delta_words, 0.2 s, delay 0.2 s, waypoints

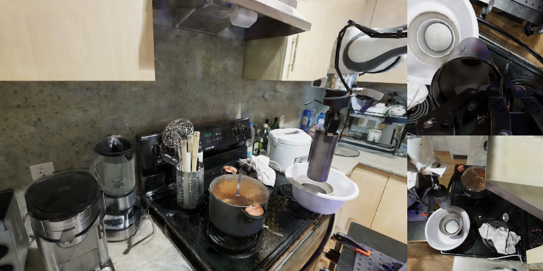R 445 209 660, -1 100 -2, -39 -3 -92, 7. Camera 574, 1 31 95, 100 -3 0

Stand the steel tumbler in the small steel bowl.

R right 50 down 45 away 80 tipaway 1 ccw 1 close 7
